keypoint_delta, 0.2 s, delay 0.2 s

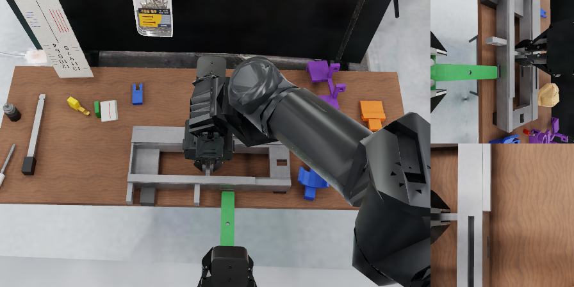R -13 806 338, -2 100 0, 100 2 -2, 8. L 20 796 159, 2 64 77, 100 0 -4, 40. Camera 936, 0 91 42, 100 0 0

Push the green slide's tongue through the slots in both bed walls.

R500500500509500500492500501 L499500508460501502539501499
